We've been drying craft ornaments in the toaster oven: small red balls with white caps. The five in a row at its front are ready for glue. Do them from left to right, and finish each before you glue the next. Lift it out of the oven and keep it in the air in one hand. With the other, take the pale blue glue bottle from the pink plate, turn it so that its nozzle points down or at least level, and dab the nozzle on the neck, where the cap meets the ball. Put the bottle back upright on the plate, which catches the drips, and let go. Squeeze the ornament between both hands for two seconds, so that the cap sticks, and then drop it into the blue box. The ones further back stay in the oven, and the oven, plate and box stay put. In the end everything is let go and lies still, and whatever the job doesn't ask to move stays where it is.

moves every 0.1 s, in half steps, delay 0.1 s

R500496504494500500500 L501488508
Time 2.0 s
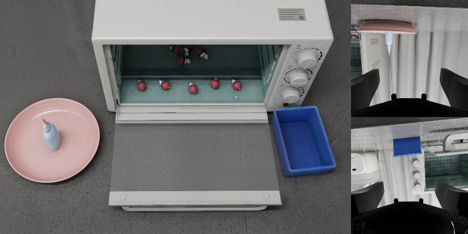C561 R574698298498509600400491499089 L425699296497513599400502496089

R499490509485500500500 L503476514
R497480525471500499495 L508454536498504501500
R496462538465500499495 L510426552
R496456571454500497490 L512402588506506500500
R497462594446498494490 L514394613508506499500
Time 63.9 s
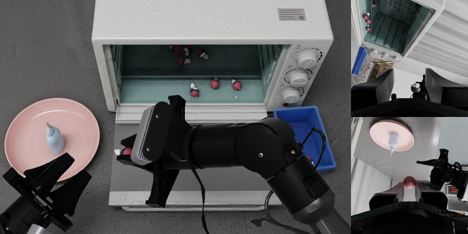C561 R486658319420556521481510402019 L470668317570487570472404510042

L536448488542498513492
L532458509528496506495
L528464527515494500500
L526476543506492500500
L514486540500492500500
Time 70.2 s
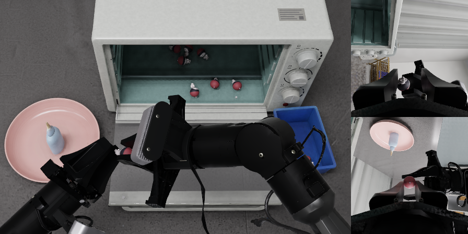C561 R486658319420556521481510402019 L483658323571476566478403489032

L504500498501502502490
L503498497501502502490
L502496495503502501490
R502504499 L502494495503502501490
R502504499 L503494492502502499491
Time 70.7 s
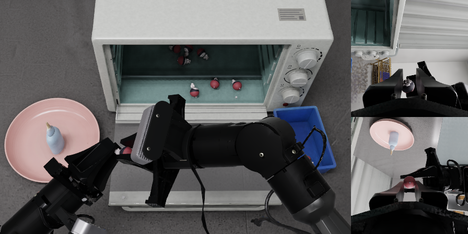C561 R486658319419555521481510402019 L483659323571478566479403490017

R502506499 L501492493504502498492
R502506499 L501490491504502498494
R502506499 L501488491504502498495
R502506499 L501488491504502498495
R502506499 L501490493504502498495
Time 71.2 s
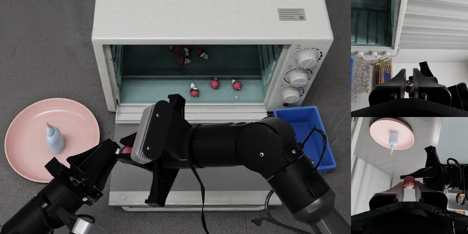C561 R486657319419555521481510402019 L483660323571478567480403490010

R496506502 L507488491504502498505
R490506502 L513486488
R490506502 L511486489
R490506502 L511486489
R492506501 L510486487506504498500
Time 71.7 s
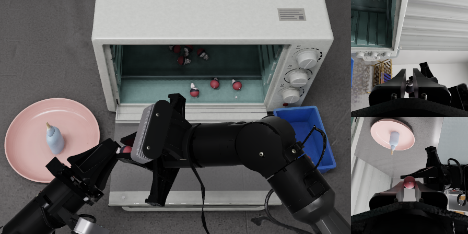C561 R486658319420556521481510402019 L483660324570479568480403490010

R492504501 L510484487506506500500
R491504499 L510484487506506500500
R491504499 L510484487506506498500
R491504499 L510486487506506498500
R492504501 L509484485506506498500
R492504501 L509484485506506500500
R491504499 L510484487506506500500
R491504499 L509484485506506498500
R491504499 L509484485506506498500
R491504499 L509484485506506498500
R491504499 L510484487506506500500
R491504499 L509484485506506500500
R492504501 L510486487506506498500
R494504500 L510486487506506498500
R494504500 L510484487506506498500
R494504500 L509484485506506498500
R494504500 L509486485506506498500
R494504500 L510484487506506498500
R494504500 L510486487506506500500
R500500500 L506490489504504498500
R506496500503502501500 L503494490
R508494499 L499498492500504500500
R506496500 L495500493
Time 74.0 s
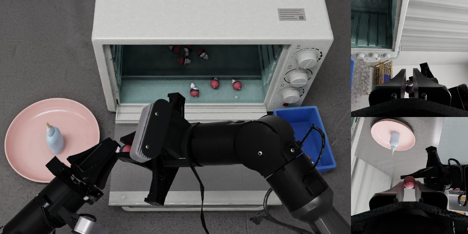C561 R485658320420556522481510402019 L483660324570479568480403491010

R506496500 L496500495500502500524
R508494499 L499498492500502500524
R508494499 L500500494500502500514
R509494501 L500500494
R511494500 L500500494
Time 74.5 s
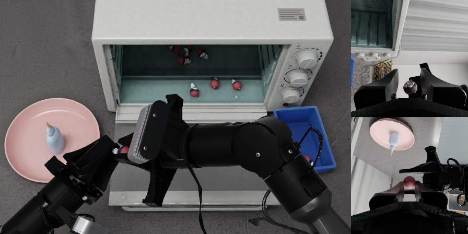C561 R485658319420556521481510402019 L483660324570479568479403491032

R511494500 L500500494
R512494502 L500500494
R509494501 L486504482
R510494503 L475510471
R511494500 L461518462498502501500
R511494500 L455522458496502500500
R523500508500506500500 L449532475482500492500
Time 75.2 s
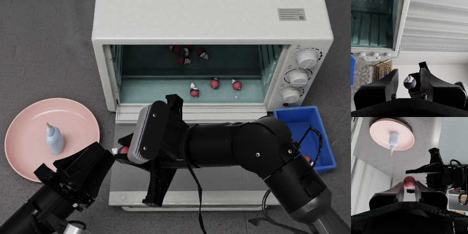C561 R485658319420556521481510402019 L478662321570479568479403492032

R536504514499512498500 L446544494466498486500
R563512526496524495500 L435558516446494474500
R583514535496534495500 L425570528434492466500
R612520547493544494500 L419578535425488459510
R628528556493552492500 L418582538421486454510
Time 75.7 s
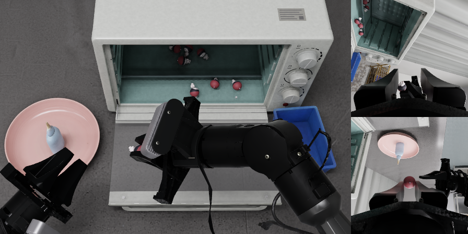C561 R493663323424560527470506405019 L465669322564488576464408517035

R639534560493558492500 L420588541419484449513
R644536562492560490500 L417590545418480447509
R646538561493560492500 L417584545419478444513
R648538561493560492500 L415582545421476444509
R650538560494560491500 L420588548424476445511
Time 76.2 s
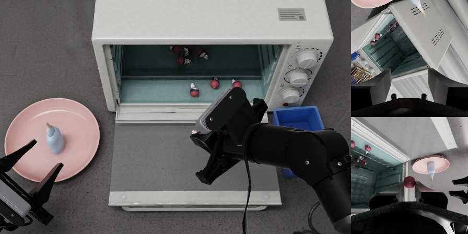C561 R518672334443567547437500423019 L449683330555510583432447551056

R652538559494560491500 L423594549426476446508
R653538558496560491500 L443598547440480458500
R655538558496558491500 L460598544453482469500
R655540558496558491500 L479582534472488485500
R655544558496556491500 L490566528484490493500
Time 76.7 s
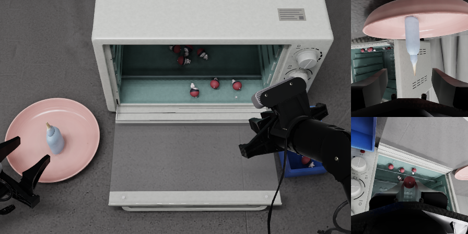C561 R548681347469573562410498457019 L438702340551529581416498554065

R645552553496550491500 L496536517494494500500
R634554547496544491500 L495518509498496505500
R602560534499532492500 L494508500500496506500
R576562521501520491500 L495506498500496504500
R548574511503510490500 L495506498
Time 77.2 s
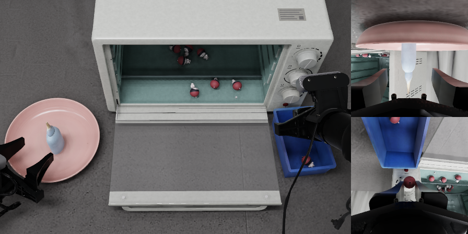C561 R567693356487576564402497482019 L438706343550530581415501552065

R532584504504504490500 L497506497
R524572501505502491500 L496508495
R522554502505500491500 L496508495
R520524502505500491520 L496508495
R518506501505498491520 L496508495
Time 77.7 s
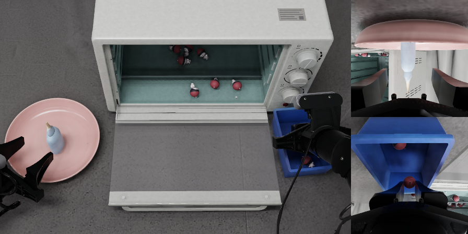C561 R570709356489577563401498486023 L438706343550530581415501552065

R519496499505498491511 L496508495
R519494499503498490500 L498506494
R518494497503498490500 L498504496
R518494497503500490500
R519494499503498490500
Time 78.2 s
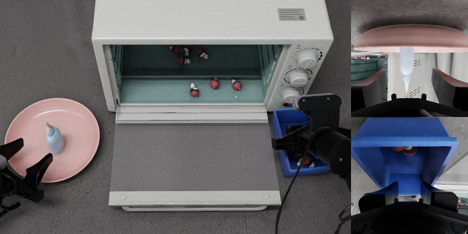C561 R570710356489576564401498486037 L437707343549531582414501551065

R518492497503498492500
R516492498503498492500
R518492497503498490500
R518492497503498490500
R519492499503500490500
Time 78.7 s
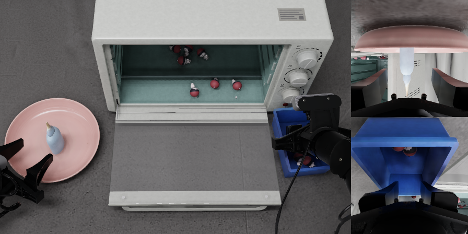C561 R570710356489576564401498486037 L437707343548532582414500551065

R519492499503498492500
R518492497503498492500
R516492498503498490500
R519492499503498490500
R519492499503498490500
